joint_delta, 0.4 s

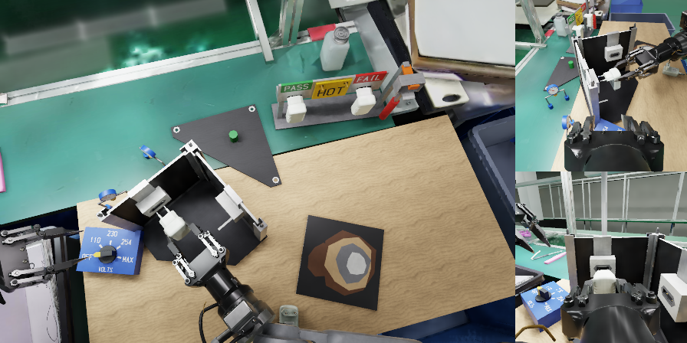R joints -1 73 -62 113 66 -14 42, 404 289 128, 54 81 -24, 83 -55 2, 39. L joints 33 36 26 -102 -77 -8 61, 332 433 176, 42 -57 -70, -81 -59 0, 48. Camera 363 114 768, 28 7 -96, 23 -97 0

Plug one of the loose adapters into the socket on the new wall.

R501505501496501498500461 L500500500500500500500501
